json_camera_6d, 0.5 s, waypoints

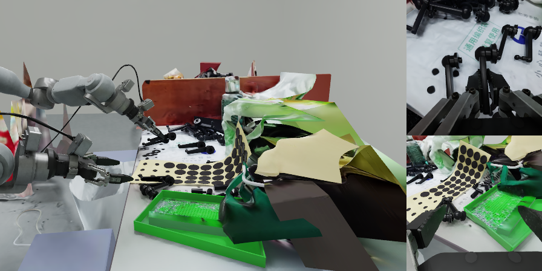R -190 87 902, 82 14 55, 50 30 -82, 100. L -158 5 1394, 63 58 51, 56 11 -82, 10. Camera 505, 0 -95 -32
{"right": {"position": [-0.190, 0.087, 0.902], "rotation": [0.275, -0.945, -0.178, 0.496, 0.297, -0.816], "gripper": 0.100}, "left": {"position": [-0.158, 0.005, 1.394], "rotation": [0.533, -0.806, 0.259, 0.565, 0.111, -0.818], "gripper": 0.010}}

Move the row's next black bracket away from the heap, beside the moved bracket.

{"right": {"position": [-0.190, 0.087, 0.902], "rotation": [0.275, -0.945, -0.178, 0.496, 0.297, -0.816], "gripper": 0.100}, "left": {"position": [-0.165, 0.033, 1.400], "rotation": [0.539, -0.802, 0.259, 0.564, 0.114, -0.818], "gripper": 0.000}}
